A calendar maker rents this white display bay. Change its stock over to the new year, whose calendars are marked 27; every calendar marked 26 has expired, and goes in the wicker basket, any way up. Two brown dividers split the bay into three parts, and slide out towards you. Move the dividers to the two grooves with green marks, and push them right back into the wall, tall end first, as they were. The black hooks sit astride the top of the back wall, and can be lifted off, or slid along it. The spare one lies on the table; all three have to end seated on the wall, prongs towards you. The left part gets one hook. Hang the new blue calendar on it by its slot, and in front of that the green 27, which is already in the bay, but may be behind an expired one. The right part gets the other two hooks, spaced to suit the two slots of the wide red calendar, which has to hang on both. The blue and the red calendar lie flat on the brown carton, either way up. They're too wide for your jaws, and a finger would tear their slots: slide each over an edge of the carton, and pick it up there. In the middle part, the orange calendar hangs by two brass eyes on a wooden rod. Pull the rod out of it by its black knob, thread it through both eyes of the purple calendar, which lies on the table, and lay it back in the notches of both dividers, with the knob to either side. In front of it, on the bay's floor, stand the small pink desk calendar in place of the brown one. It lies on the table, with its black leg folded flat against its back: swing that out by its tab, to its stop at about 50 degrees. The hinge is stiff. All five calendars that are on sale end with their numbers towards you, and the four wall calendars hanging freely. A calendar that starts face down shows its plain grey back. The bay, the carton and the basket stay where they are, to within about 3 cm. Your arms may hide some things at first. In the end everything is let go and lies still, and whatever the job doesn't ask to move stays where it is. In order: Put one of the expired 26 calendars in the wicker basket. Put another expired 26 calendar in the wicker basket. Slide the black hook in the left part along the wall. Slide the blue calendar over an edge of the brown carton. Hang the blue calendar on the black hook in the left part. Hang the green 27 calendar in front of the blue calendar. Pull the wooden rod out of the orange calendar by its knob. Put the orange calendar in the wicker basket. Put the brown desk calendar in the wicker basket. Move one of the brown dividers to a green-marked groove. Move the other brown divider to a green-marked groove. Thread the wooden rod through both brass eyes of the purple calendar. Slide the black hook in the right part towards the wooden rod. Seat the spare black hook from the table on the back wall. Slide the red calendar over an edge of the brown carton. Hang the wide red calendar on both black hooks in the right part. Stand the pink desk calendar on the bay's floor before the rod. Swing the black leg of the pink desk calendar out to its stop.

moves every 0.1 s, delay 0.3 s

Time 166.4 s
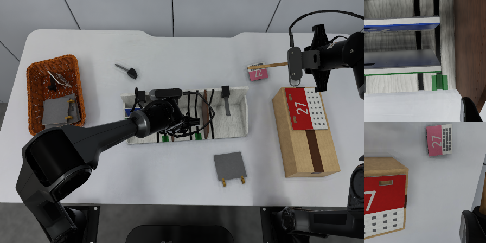C568 R584650354495587550489450586016 L494694324498597524600500505027

L498508505
L497508505
L497508505
L497507505
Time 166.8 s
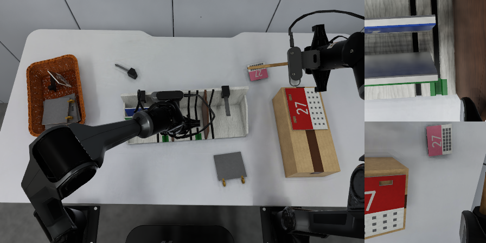C568 R584650354495587550489450586016 L494697324499597524600500504027

L497504505
L497502504
L497500503
L497500503
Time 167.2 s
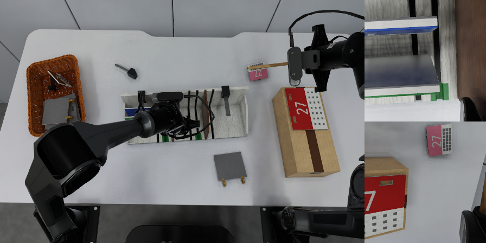C568 R584650354495587550489450586016 L494699325499597524600500504027

L497500503500499500473
L497500503501499500473
L498500502500499500489
L501500502501500499495
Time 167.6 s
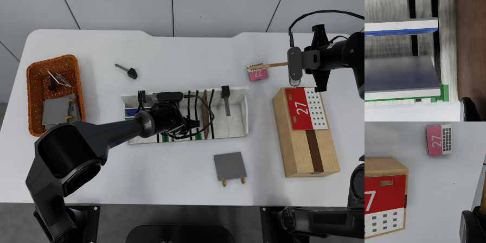C568 R584650354495587550489450586016 L494699325499597524600500504011

L501499502501501500495
L501500502501501500495
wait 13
L501499499
L501499497
L501499493
L501498489500500499495
L501497486
